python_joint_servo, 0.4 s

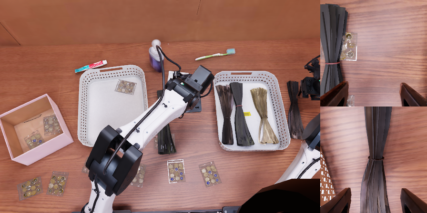R joints -33 136 126 -76 -3 -24, 407 -506 97, 8 0 -100, -15 -99 -1, 49. L joints -41 117 99 -53 -9 -41, 369 -40 131, 34 -9 -93, 0 -100 10, 52. Camera 6 58 896, 42 -1 -91, -3 -100 0
right.servo_j([-0.570, 2.379, 2.198, -1.318, -0.045, -0.424])
right.gripper.move(0.049)
left.servo_j([-0.720, 2.047, 1.724, -0.925, -0.158, -0.709])
left.gripper.move(0.052)

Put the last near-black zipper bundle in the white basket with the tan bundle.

right.gripper.move(0.050)
left.servo_j([-0.651, 1.950, 1.585, -0.929, -0.218, -0.627])
